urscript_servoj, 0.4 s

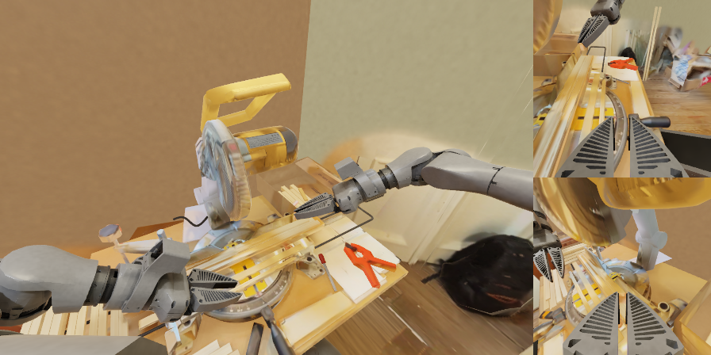R joints -11 -62 -73 -89 55 -14 62, 359 -50 192, -2 87 -50, 98 -8 -19, 12. L joints 144 62 -45 -144 -44 23 -34, 141 118 154, 32 -73 -60, -89 -45 8, 25. Base. Camera -123 32 636, 83 3 -55, 3 -100 0
servoj([-0.1857, -1.0797, -1.2816, -1.5604, 0.9618, -0.2387, 1.0818]) # right
rq_move(230) # right
servoj([2.5097, 1.0813, -0.7863, -2.5149, -0.7667, 0.3982, -0.5983]) # left
rq_move(203) # left
set_base([0.000, 0.000, 0.0000])

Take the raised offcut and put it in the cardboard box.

servoj([-0.0627, -0.8984, -1.2333, -1.3839, 0.8083, -0.5784, 1.0100]) # right
rq_move(241) # right
servoj([2.3836, 1.2952, -0.7199, -2.5510, -0.9218, 0.6450, -0.2905]) # left
rq_move(200) # left
set_base([0.000, 0.000, -0.0001])
